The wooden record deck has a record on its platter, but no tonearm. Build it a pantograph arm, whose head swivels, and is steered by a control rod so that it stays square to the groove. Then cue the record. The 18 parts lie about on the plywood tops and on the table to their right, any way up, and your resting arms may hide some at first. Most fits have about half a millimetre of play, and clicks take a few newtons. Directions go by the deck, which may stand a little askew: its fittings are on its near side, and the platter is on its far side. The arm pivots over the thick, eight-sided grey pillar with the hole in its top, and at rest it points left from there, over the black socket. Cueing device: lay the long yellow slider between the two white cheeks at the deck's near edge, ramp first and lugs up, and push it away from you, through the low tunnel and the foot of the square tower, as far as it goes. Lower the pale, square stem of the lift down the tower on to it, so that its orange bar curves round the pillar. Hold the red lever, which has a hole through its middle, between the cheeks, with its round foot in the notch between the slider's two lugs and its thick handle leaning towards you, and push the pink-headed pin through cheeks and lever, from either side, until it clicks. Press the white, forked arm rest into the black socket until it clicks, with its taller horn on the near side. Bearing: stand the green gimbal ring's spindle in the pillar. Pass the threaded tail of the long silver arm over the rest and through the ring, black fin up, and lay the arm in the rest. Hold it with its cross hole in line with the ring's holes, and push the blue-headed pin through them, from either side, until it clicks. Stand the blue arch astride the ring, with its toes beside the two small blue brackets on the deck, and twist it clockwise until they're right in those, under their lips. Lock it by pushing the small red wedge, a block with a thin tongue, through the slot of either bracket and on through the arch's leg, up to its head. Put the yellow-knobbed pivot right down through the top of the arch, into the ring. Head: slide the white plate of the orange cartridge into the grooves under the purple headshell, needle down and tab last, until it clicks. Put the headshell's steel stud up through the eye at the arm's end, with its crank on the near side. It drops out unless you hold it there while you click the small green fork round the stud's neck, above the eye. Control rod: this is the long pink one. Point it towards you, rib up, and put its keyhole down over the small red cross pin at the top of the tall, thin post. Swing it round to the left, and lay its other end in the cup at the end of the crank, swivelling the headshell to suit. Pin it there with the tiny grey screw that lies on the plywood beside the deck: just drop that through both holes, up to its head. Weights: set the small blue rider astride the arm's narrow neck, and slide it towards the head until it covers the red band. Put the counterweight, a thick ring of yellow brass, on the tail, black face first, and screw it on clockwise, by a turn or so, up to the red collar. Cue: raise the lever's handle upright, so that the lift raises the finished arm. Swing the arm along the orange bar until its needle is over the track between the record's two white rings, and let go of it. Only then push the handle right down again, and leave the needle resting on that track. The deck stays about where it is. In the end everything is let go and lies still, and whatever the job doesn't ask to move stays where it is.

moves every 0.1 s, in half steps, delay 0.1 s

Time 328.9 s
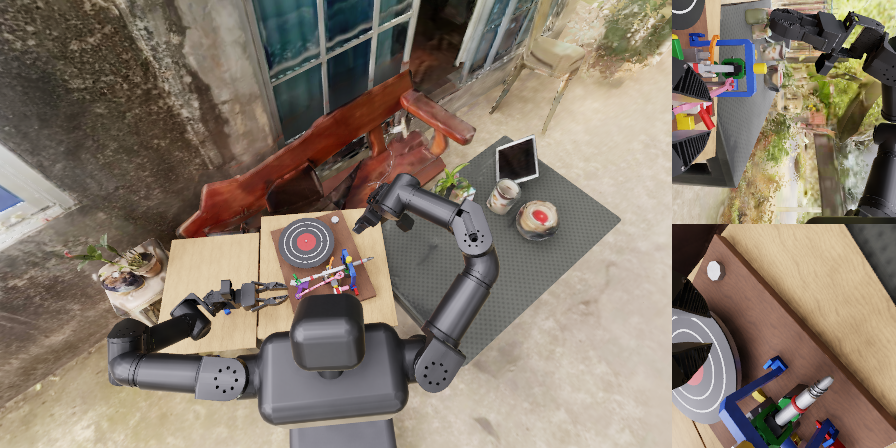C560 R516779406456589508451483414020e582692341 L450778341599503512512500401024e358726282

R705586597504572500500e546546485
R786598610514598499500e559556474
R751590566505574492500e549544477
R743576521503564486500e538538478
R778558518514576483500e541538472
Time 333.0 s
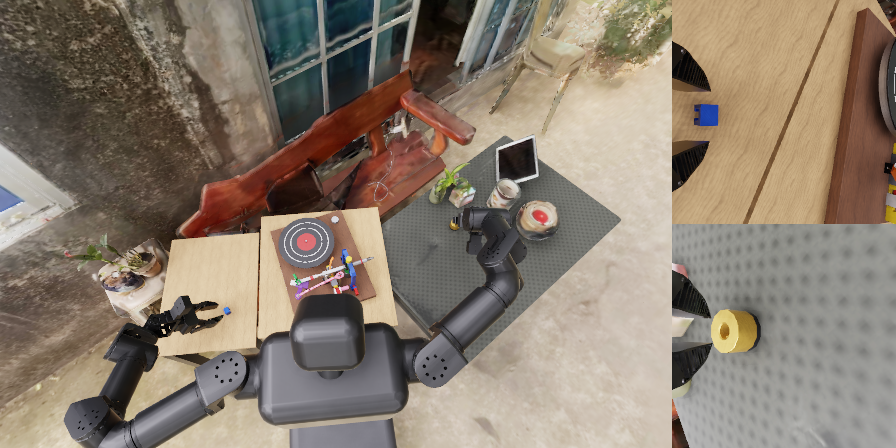C560 R620810428502586551400500504020e601710331 L384811334560570538553500415042e363722240

L509518507
L510514505
L511516509
L513516509
L511512507
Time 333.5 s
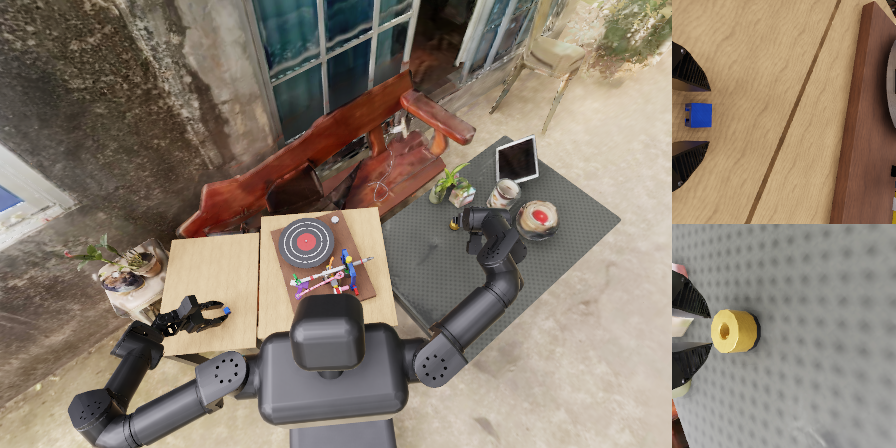C560 R620810428502586551400500504020e601710331 L386815335560570538553500415042e362723243

L507510507
L505508507
L504504504500500500460
L500500502500500500460
L500500502500500500468
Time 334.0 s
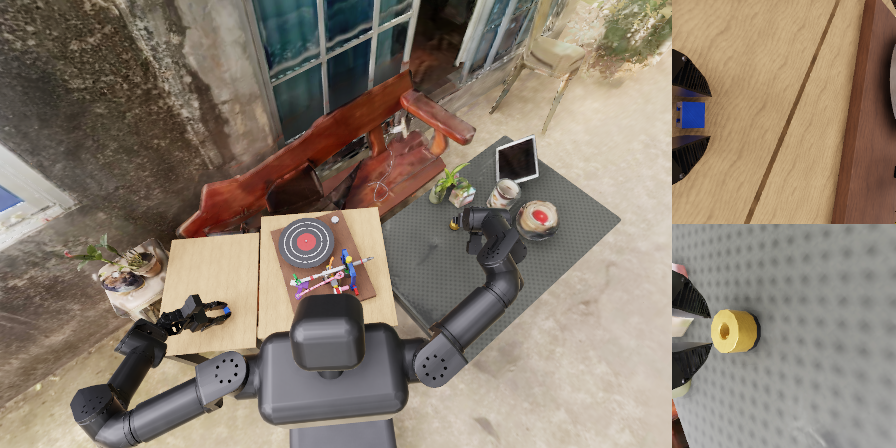C560 R620810428502586551400500504020e601710331 L388817336560570538553500415028e361724245

L500500502500500500480
L500500502500500500479
L500500502500500500479
L500488502
L500476500
L500472502
L500472504
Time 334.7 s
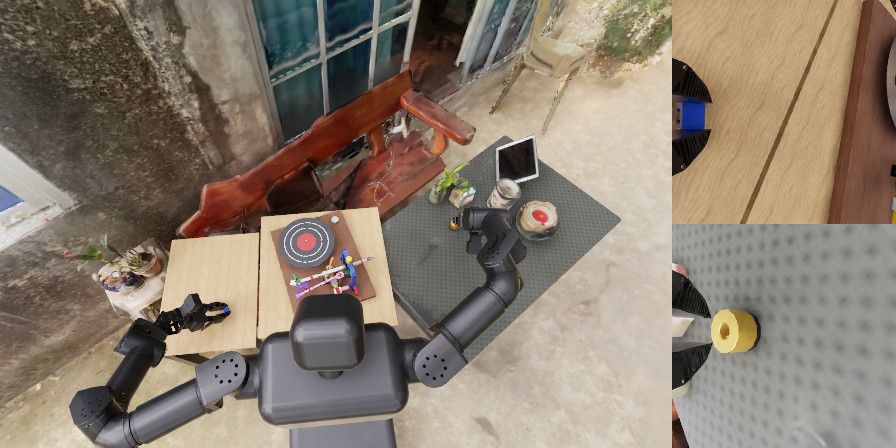C560 R620810428502586551400500504020e601710331 L388815336561570537553499415022e362723244

L500470502
L500474502
L500486502
L502494500
hold
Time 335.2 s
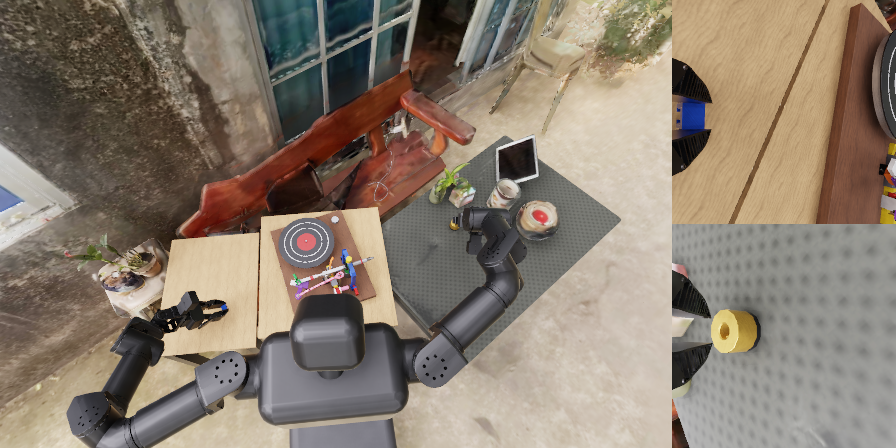C560 R620810428502586551400500504020e601710331 L388810337560570537553500415022e363723242

hold
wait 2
L501496508e498498504
L505486531502498500490e492496517
L516472564504496502490e486494535
L531458590e481492552
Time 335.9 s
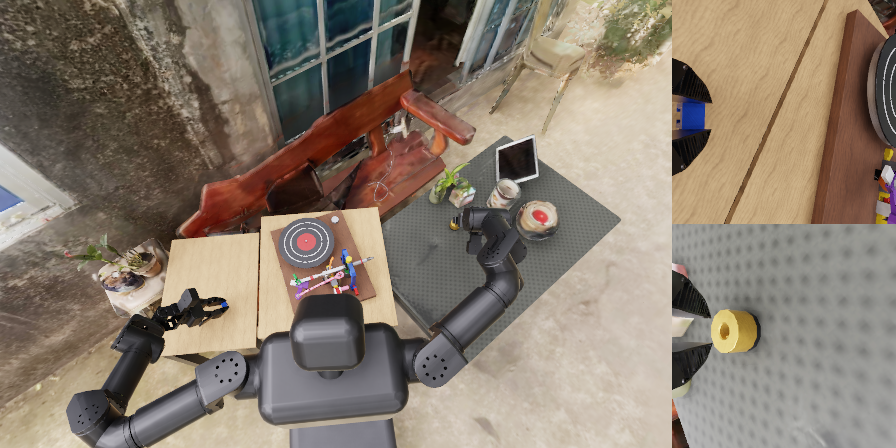C560 R620810428502586551400500504020e601710331 L388808341560570539555500416022e362722244

L553446606504500500490e479492570
L577438614e480494582
L602434607e483498591
L627430593500506498490e488502597
L647432571496508496490e496508600
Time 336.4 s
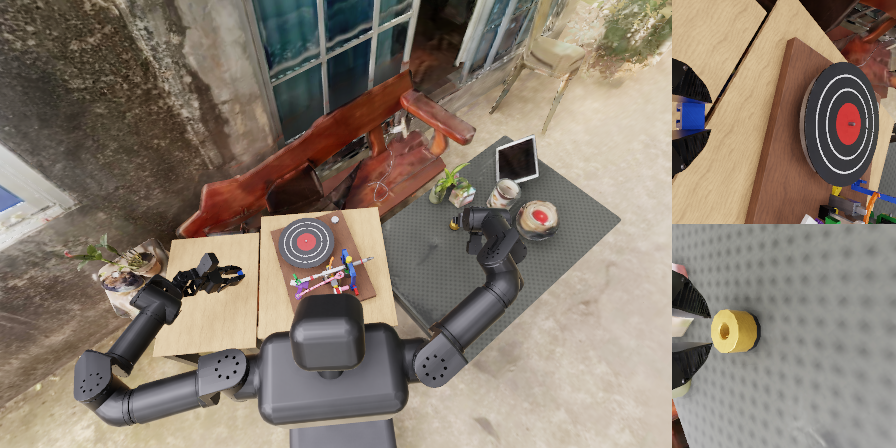C560 R620810428502586551400500504020e601710331 L406794367559570540556501417022e358721263

L658434548496512496490e502514603
L659436518496516496490e508518595
L653440494494518497490e515522590
L640448472494518499490e520526582
L621452460496518500490e521526572
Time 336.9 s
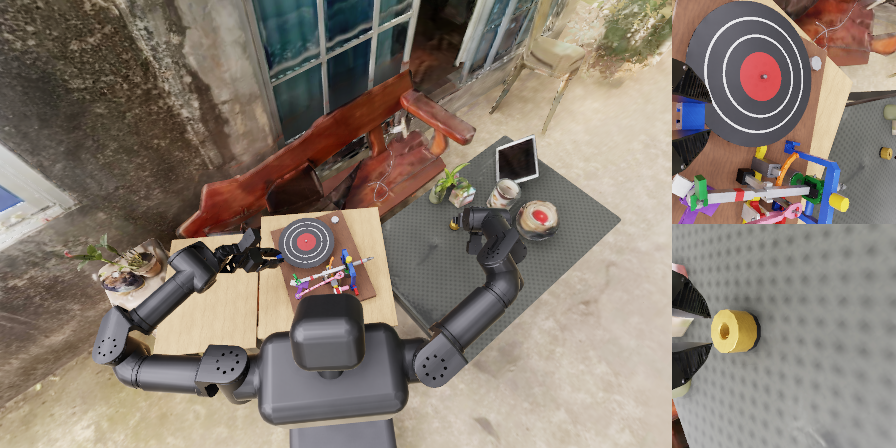C560 R620810428502586551400500504020e601710331 L445779373565570529546493412022e359725287

L595460455496518500490e522526561
L573466457498516502490e521522548
L550476467500510502490e516516536
L528484481502506500490e510510519
L511494495e503504508
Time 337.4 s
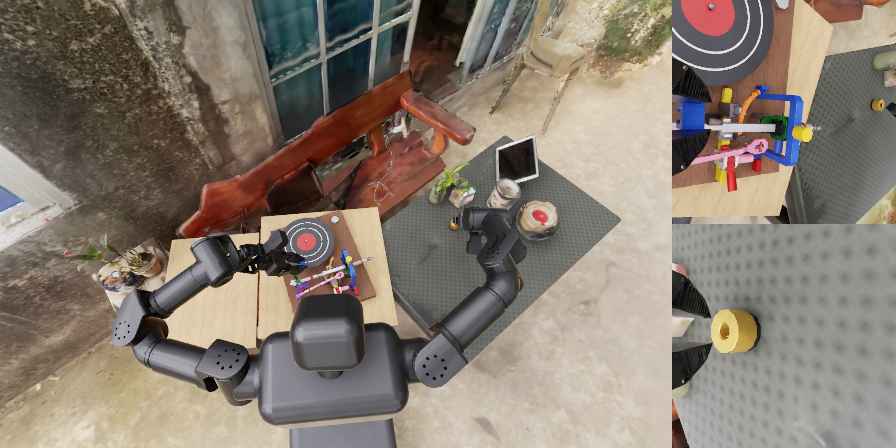C560 R620810428502586551400500504020e601710331 L464771363567571518535491407022e364730300

hold
hold
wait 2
L522532502506502505490e511522515
L568584499517504508490e533566536
L588594483516508504490e539582534
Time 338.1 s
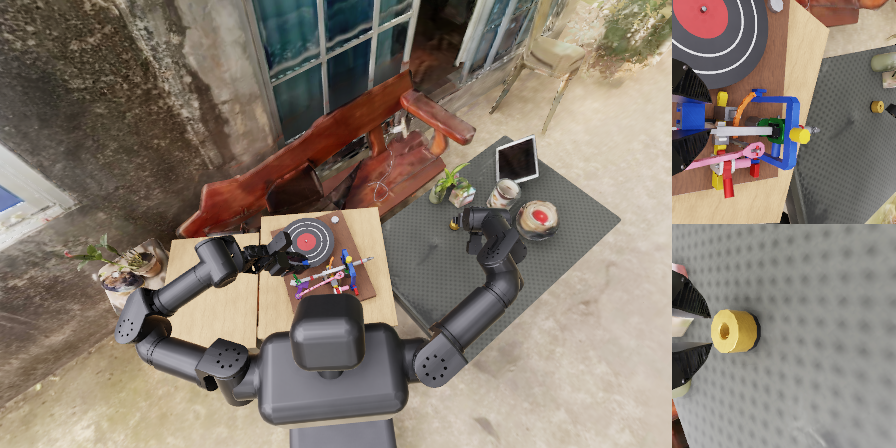C560 R620810428502586551400500504020e601710331 L468775365565572523535498406022e365732302

L555554471504508500490e523550514
L513514491
hold
hold
hold
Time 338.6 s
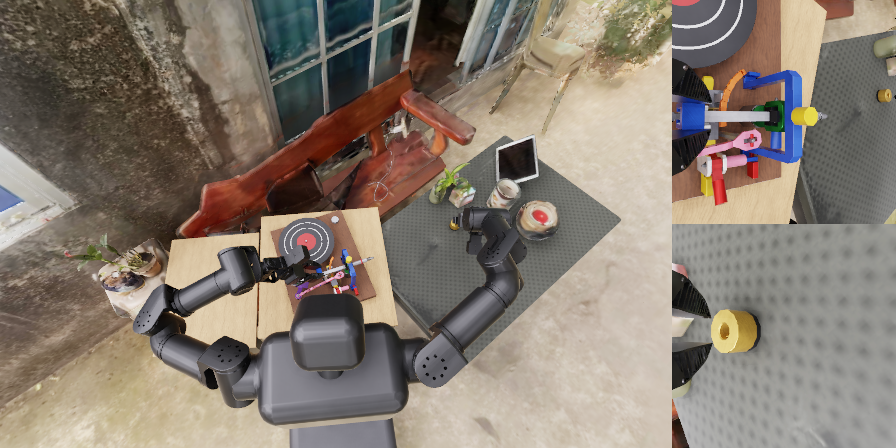C560 R620810428502586551400500504020e601710331 L477784362565572524532502405022e370742306

L502502500500500498490
L502506498
L502504496
L500502496
L500504498
L500508498
L500510498
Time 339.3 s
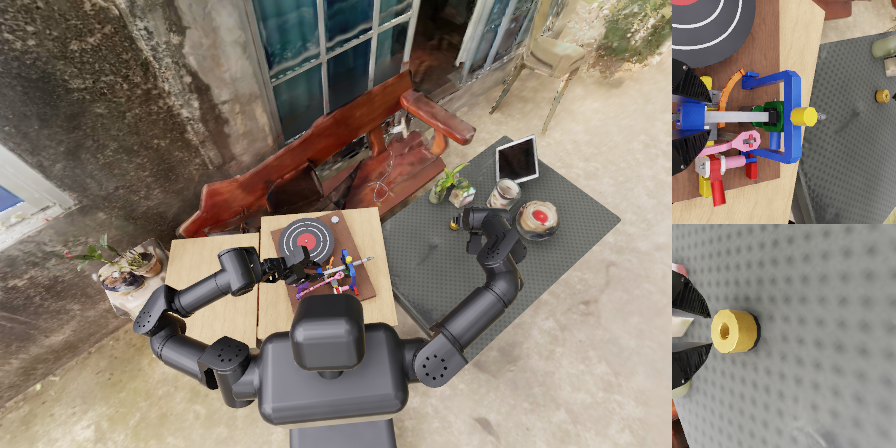C560 R620810428502586551400500504020e601710331 L477785362566571524532503405022e370742305

L498510498
L498510498
L498510498
L500510498
L500510498
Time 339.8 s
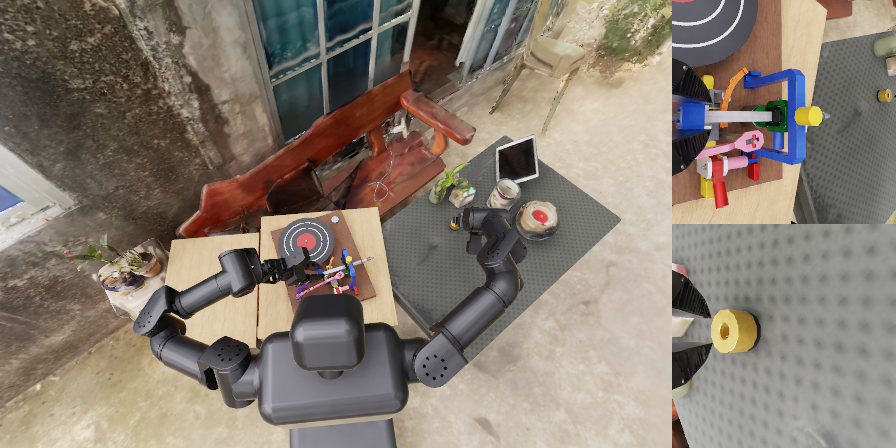C560 R620810428502586551400500504020e601710331 L477787362566571524532503405022e370743305

L500510498
L500510498
L498506498
L498504498
hold
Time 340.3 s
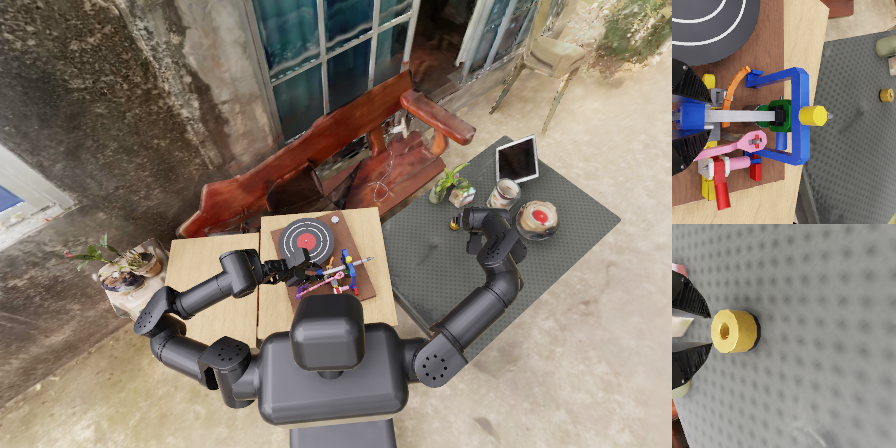C560 R620810428502586551400500504020e601710331 L477788362566571524532502405022e370743304

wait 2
L500504500
L500508500
L500508500
L500508498
L500508500
L498508500
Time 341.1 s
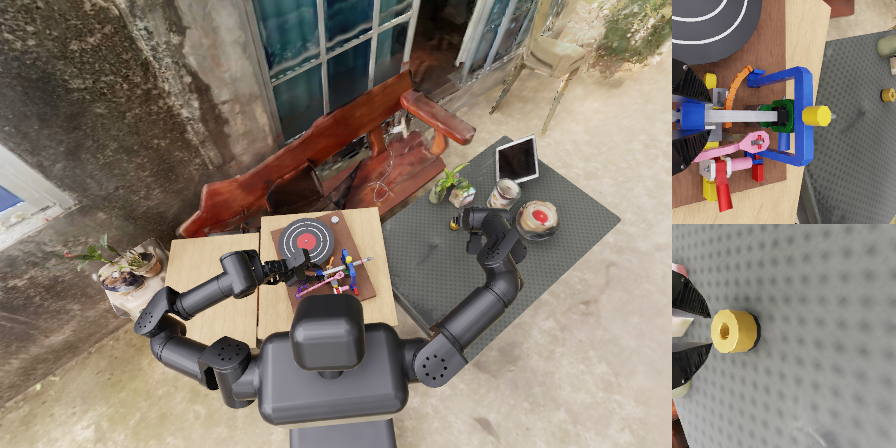C560 R620810428502586551400500504020e601710331 L477790362566571524532502405022e370744304

L498508500
L498508500
L500506500
hold
hold
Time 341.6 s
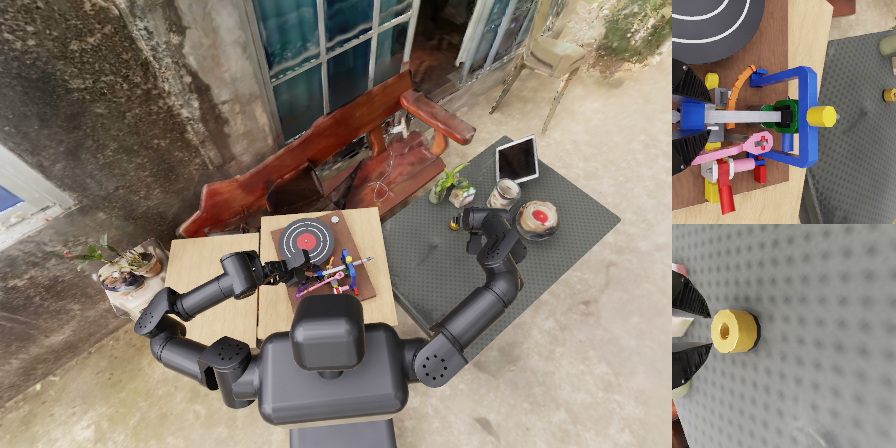C560 R620810428502586551400500504020e601710331 L477791362566571524532502405022e369744303

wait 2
L498502498500500498490
L496502498
L490504495
L486502495
L486502495
L488502495
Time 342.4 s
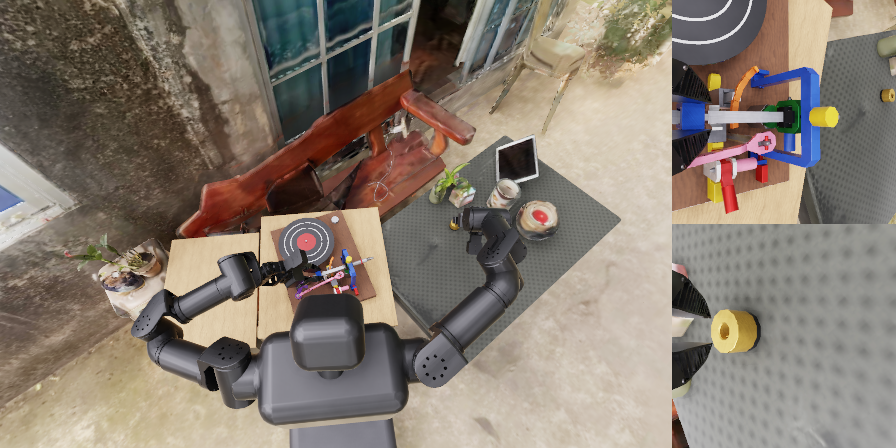C560 R620810428502586551400500504020e601710331 L475791361567570524532502405022e368743301

L488502495
L488502495
L488502497
L488502497
L490500497
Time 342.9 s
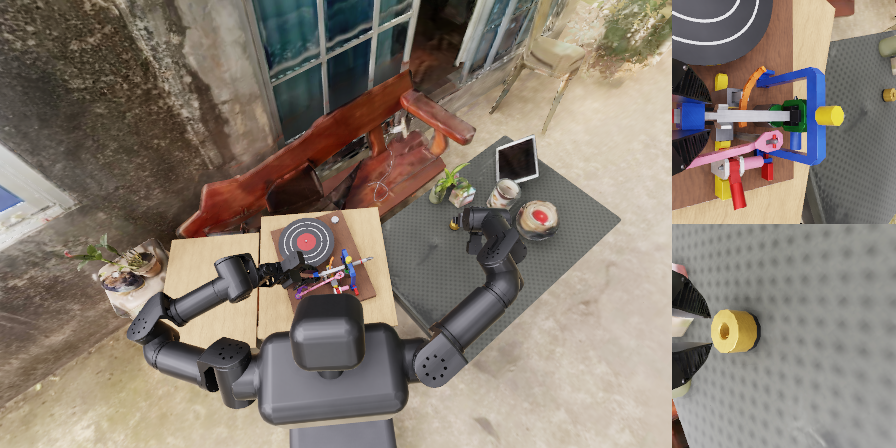C560 R620810428502586551400500504020e601710331 L473791361567570524532502405022e366742299

L490500497
L492502497
L492502497
L492500497
L490500497
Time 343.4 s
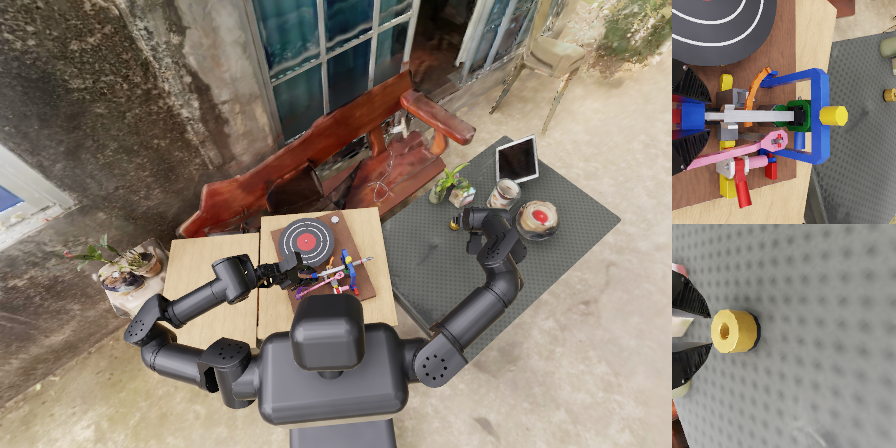C560 R620810428502586551400500504020e601710331 L472791360567570524532502405022e365741297

L490500497
L490502497
L492500497
L492500497
L494500499
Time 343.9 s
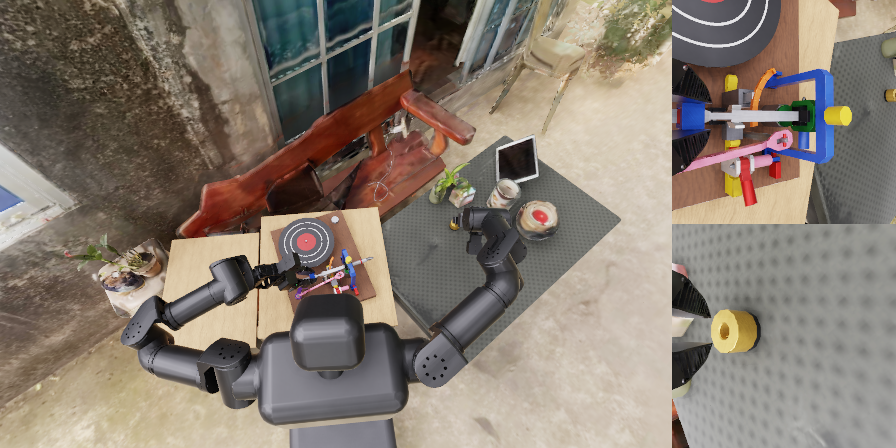C560 R620810428502586551400500504020e601710331 L470791359567570524532502405022e364740295

hold
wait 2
L496500500
L494500497
L494500499
hold
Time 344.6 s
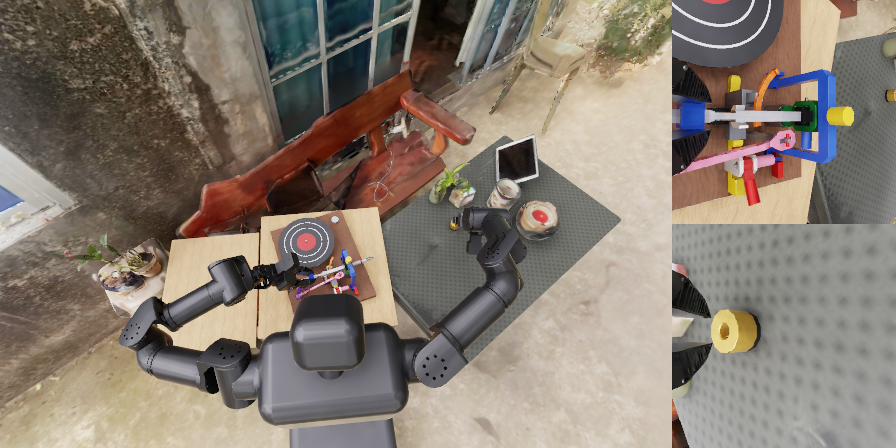C560 R620810428502586551400500504020e601710331 L469791359567570524532502405022e364739295

hold
hold
L500500500500498500515
L500500500500498500515
L500500500500500500514
L502498500500500500506
